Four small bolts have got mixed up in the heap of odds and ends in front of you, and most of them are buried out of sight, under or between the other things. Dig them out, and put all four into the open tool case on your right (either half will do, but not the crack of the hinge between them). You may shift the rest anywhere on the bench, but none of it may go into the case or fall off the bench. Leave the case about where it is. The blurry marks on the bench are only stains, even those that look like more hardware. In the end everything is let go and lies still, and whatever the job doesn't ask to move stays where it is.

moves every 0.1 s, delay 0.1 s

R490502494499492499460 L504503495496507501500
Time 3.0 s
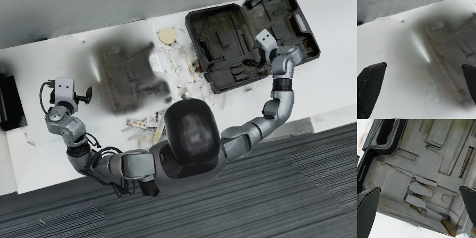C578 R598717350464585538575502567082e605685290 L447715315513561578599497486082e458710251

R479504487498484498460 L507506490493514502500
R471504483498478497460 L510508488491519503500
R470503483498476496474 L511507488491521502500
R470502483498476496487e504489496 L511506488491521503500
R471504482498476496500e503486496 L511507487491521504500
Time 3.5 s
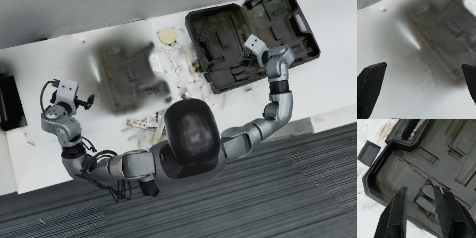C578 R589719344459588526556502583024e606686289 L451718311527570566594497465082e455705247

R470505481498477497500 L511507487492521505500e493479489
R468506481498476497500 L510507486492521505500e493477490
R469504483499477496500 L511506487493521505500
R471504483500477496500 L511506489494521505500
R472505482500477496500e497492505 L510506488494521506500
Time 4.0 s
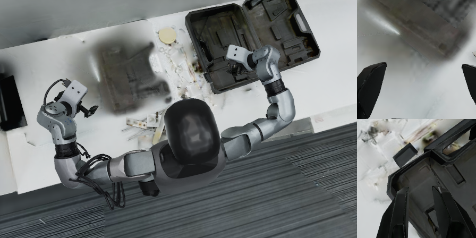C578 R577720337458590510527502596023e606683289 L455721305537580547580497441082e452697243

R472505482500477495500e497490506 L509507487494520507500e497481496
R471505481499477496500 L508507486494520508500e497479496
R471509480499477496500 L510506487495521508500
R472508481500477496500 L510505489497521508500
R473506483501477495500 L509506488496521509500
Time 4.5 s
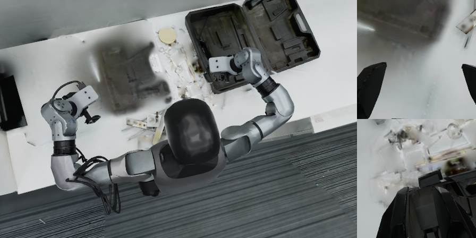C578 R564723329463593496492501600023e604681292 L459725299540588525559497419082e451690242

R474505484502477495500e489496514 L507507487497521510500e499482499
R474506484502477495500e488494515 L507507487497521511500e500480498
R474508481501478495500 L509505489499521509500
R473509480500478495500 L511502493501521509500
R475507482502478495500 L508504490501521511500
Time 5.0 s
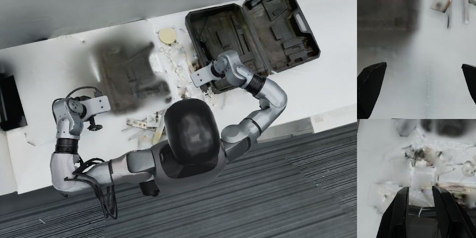C578 R550725321473595486454500589023e598681299 L464729291533594505528496404082e451684241

R475506484503478496500 L506505489501521512500
R475506484504478496500e479494517 L506505490502521511500e501490497
R474506485504478496500e476490517 L506505490502521512500e501489498
R474507483503478496500 L504501497503514508500
R474509480501478496500 L501497504504507504500
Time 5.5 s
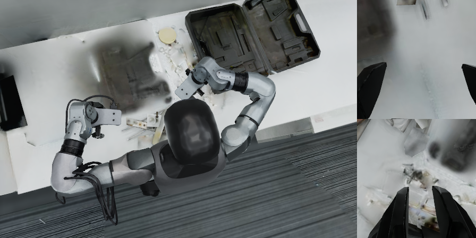C578 R539726315484597485429499570023e590681306 L467733284520598495500494400082e452681240

R474507483503478497500 L498498504502501502500
R474505486505478498500e468492512 L498498503
R474505487506478498500e467488510 L498499503
R474506486505478498500 L498499502
R476507485503480498500 L498499502
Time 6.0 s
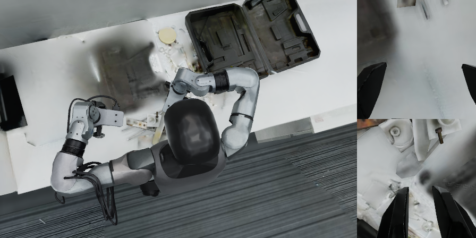C578 R526730305494599486407500537023e575679311 L468732285517599496495497400082e452681240

R478505489503483499500 L498499502e501493500
R481503494504486500500e475489501 L498499502e501492500
R488501498503491500500e483485500 L498497503
R491501497502494499500 L500496506503500499500
R491502494501494499500 L499497504
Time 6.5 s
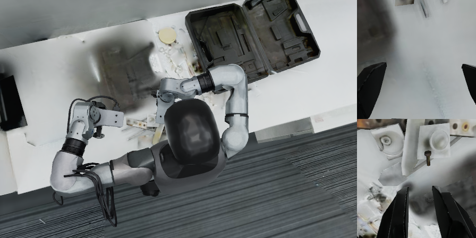C578 R518731301498599489401500516023e564676313 L468733284515599496494496400082e452679241

R490501495502493500500 L499498502
R491500497502494501500 L499499502
R491500498502494501500e489491498 L499499502
R490500498502494501500e487489498 L499499502
R491500497501494500500 L499499502
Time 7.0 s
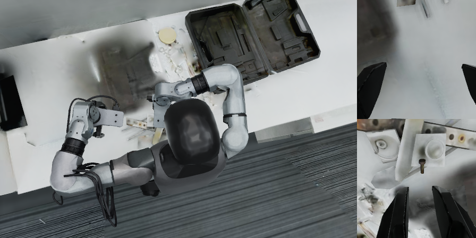C578 R515732299500600490400500507023e560675312 L468732285516599496493497400082e452679241

R494501496500496500500 L499499502
R496499499 L499499501
R497499501 L499499501
R497498501 L499499501
R497498501 L499499501
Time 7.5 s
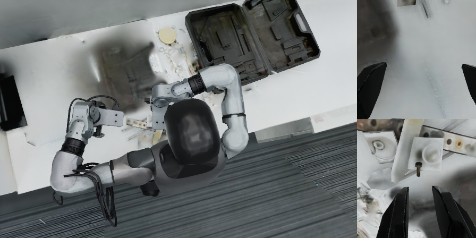C578 R513733298501600491400501501023e557674312 L468732285516599496494497400082e452679241

R497498500 L499499502
R497498500 L499499502
R497498500 L499499501
R497498500
R497498501
R498499501 L499499501
R498499501 L499499502
Le501495500
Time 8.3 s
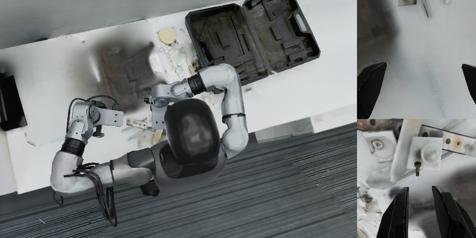C578 R513733298500600491400501501023e557673312 L468732285516599497494498400082e452679241

hold
L500498502
L500497503
L500499502
hold
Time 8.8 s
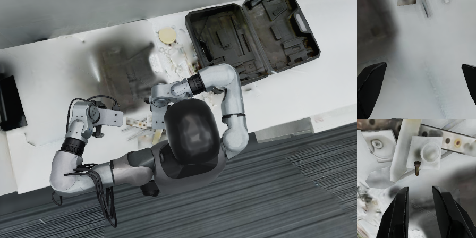C578 R513733298500600491400500501023e557673312 L468732285516599497494498400082e452678241

hold
hold
hold
R501512498
R502523497
R504528498
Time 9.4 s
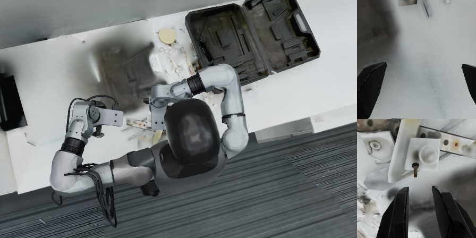C578 R512734297500600490400500501023e556674312 L468732285516599497494498400082e452678241

R504524501
R503520503
R502517502
R502514502
R502511501
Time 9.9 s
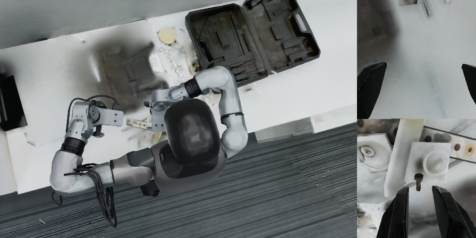C578 R513743297500600491400500501023e555679312 L468732285516599497494498400082e452678241

R502510501
R502510500
R502511500
R502510500
R502507500
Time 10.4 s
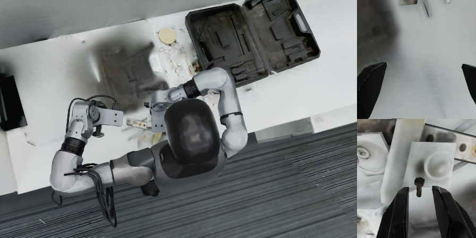C578 R513747297500600491400500502023e555681311 L468732285516599497494498400082e452678241

R502504500
R502503499
R502503499
R502502499
R502502499
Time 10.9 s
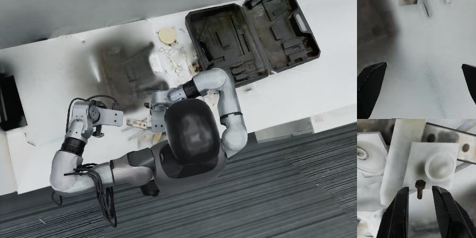C578 R513748297500600491400500501023e554682311 L468732285516599497494498400082e452678241

hold
hold
hold
hold
hold
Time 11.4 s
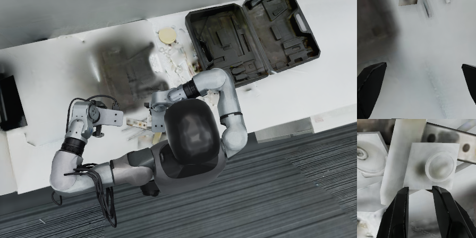C578 R513748297500600491400500501023e554682311 L468732285516599497494498400082e452678241

hold
R501501500500501499477
R501501500500501499477
R500500500500501500491
hold
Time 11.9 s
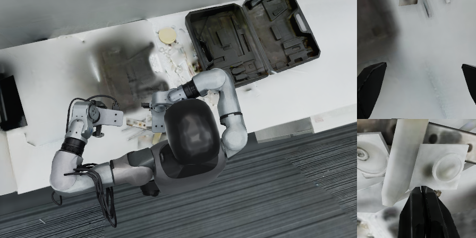C578 R513748297500600492400500502000e554682311 L468732285516599497494498400082e452678241

hold
hold
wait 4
R497490505500500500534
R494480509500500500534
R491480511500499500524
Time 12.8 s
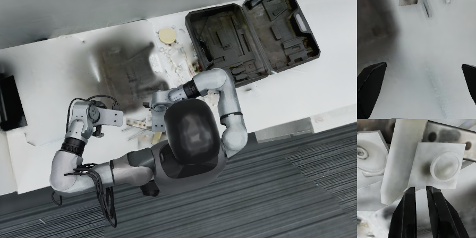C578 R513747298500600492400500502020e555682311 L468732285516599497494498400082e452678241

R490486511500499501505
R491492510
R492493508
R493493507
R493493507
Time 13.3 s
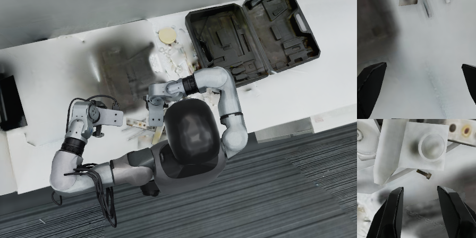C578 R510743302500600492400500502034e554679311 L468732285516599497494498400082e452678241

R493493507
R494494506
R495495504
R496496502
R497496501
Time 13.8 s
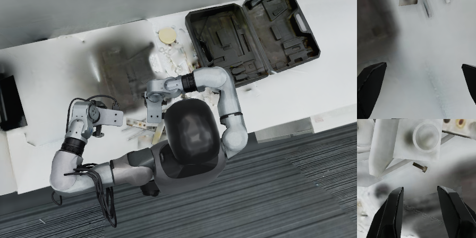C578 R509742304500600491400500502034e553679311 L468732285516599497494498400082e452678241

R497497501
R497497501
R497497501
R498497501
R498497501
R498497501
R498497501
R498497501
R498497501
R498497501
R498497500
R498498500
R498498501
R498498501
R498498501
R498498500
R498498500
R499498500
R498498500
R498502500498492500489
R497507499496485500489
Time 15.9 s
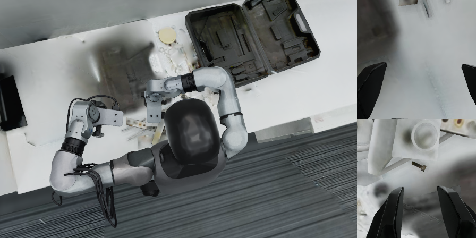C578 R509741304500600491400500501032e553679311 L468732285516599497494498400082e452678241

R498511499495479500494
R500513500495478499500
R501513501495478498500
R501513501495478498500
R502513502495479497500
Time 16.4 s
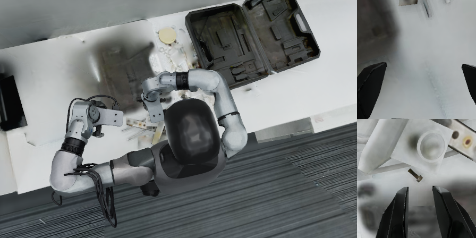C578 R507746303504598483404499471024e549684309 L468732285516599497494498400082e452678241

R503513503495479497500
R503515504497485497500
R504515505499492498500
R504514506500497499500
R504512504
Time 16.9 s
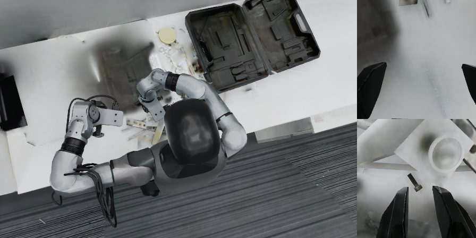C578 R507752302511597479414499450024e541690304 L468732285516599497494498400082e452678241

R503509503501498499500
R503508503
R502508502
R503509503
R503509503
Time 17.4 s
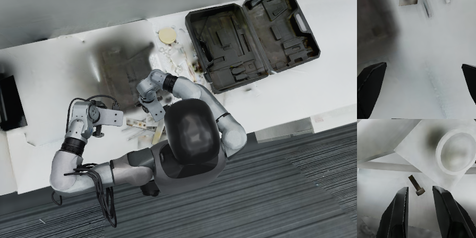C578 R507756303511597479415498448024e538692301 L468732285516599497494498400082e452678241

R504508503
R504505503
R503503502
R503502502
R503502502
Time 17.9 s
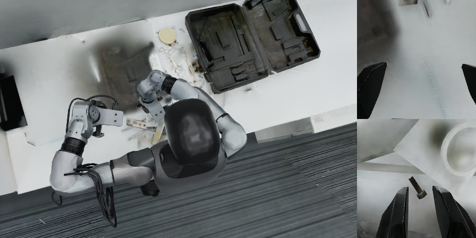C578 R507758303511597479415498448024e537694300 L468732285516599497494498400082e452678241

R503502501
R502502502
R502502502e497502497
R503502503
R502502501
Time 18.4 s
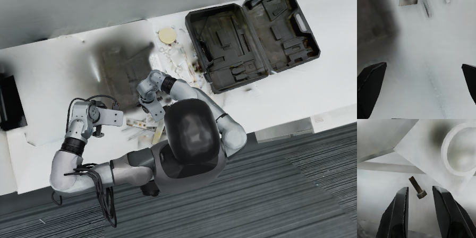C578 R507758303511597479415499448023e536694299 L468732285516599497494498400082e452678241

R502502501
R502502501
R503502501
R503502501
R502502501
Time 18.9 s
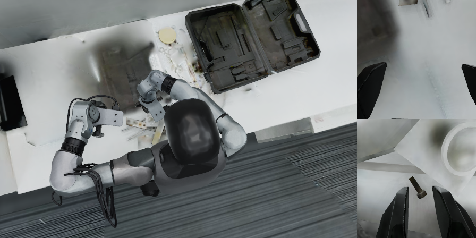C578 R507758303511597479415498448023e536694299 L468732285516599497494498400082e452678241

R502502501501501498477
R502502501501500498477
R502502500500500499490
R501502500500500500491
R502502500500500499491
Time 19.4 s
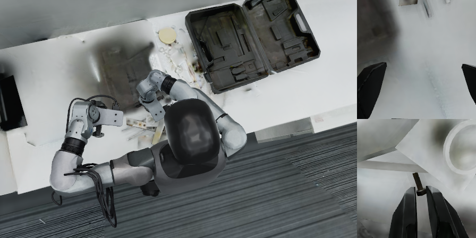C578 R507758303512597480414500448010e536694299 L468732285516599497494498400082e452678241

R502502500
R502502500
R502502500
R502502500
R503502500
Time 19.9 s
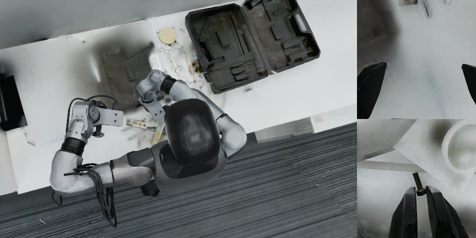C578 R507758303512597480414499449010e535694298 L468732285516599497494498400082e452678241

R503502500
R502502500
R503502500
R503502501
R502502500
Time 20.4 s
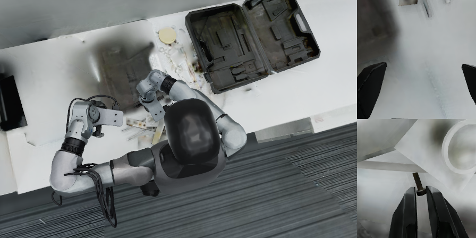C578 R507758303511597479414499449010e535694298 L468732285516599497494498400082e452678241

R502502500
R502502500
R502502500
R502502500
R502488500 L500500500500500500484
R503473500501500499491 L500500500500500500484
R507464500500506501491 L500499500500500500491
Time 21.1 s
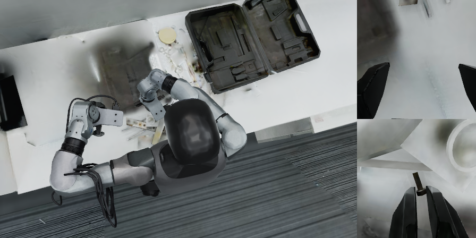C578 R508756305512597480414501450010e538693301 L468732285516599497494498400071e452678241

R511464499500510502491
R515468500501512501491
R520476502501512502491
R527485507501513502491
R531489512502514501491
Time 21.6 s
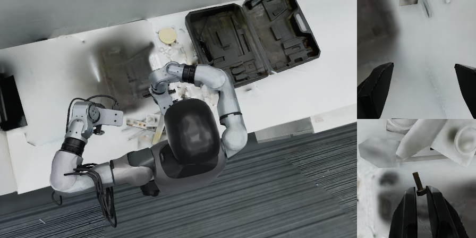C578 R515743308508598481407500463010e554682311 L468732285516599497494498400066e452678241

R518494505501508501491e521487502
R520495506501508501491e520487500
R527494511501510500491
R535493516502514500491
R520495508501508501491
